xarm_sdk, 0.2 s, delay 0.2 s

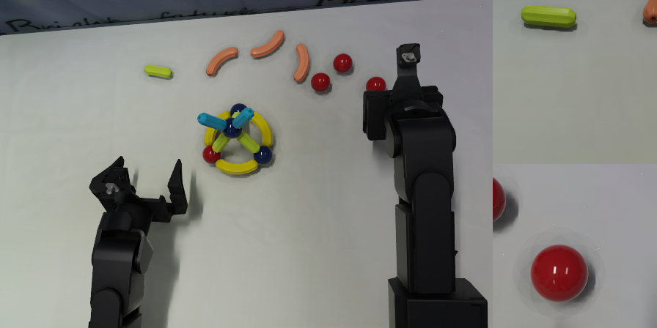R 573 -151 77, 66 9 -75, 14 -99 0, 58. L 434 240 65, 93 2 -38, 2 -100 -1, 99. Camera 288 -26 752, 23 14 -96, 10 -99 -12
right.set_servo_cartesian([573.0, -150.9, 76.6, 179.7, -41.4, 8.1])
right.set_gripper_position(496)
left.set_servo_cartesian([433.9, 239.7, 64.6, -178.8, -67.7, 0.2])
left.set_gripper_position(845)

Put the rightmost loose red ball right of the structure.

right.set_servo_cartesian([571.1, -143.5, 71.0, 180.1, -40.6, 8.2])
right.set_gripper_position(502)
left.set_servo_cartesian([433.6, 241.9, 65.6, -178.8, -67.7, 0.2])
